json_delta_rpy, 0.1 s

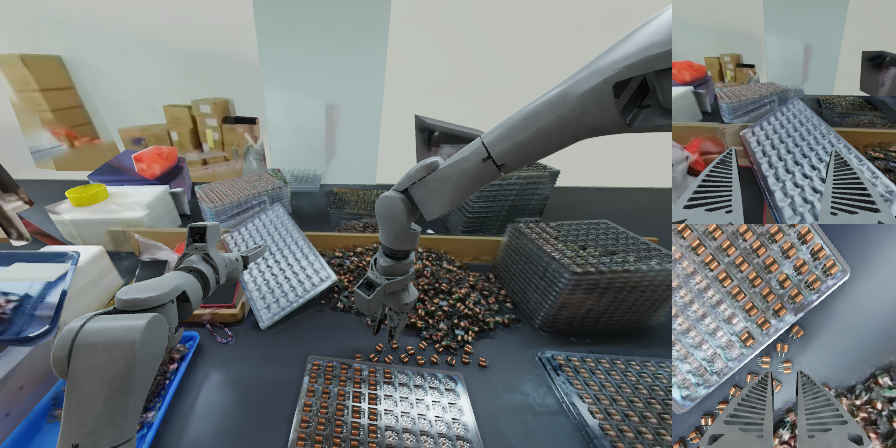R 302 -90 59, 1 0 -100, 72 69 1, 31. L 447 268 203, 94 0 -34, 0 -100 0, 119. Base. Camera -119 25 600, 87 0 -50, 0 -100 1

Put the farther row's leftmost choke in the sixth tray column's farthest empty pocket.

{"right": {"position": {"x": 0.2, "y": -0.8, "z": -3.9}, "rotation": {"roll": -0.1, "pitch": 0.2, "yaw": 0.8}, "grip": 0.27}}
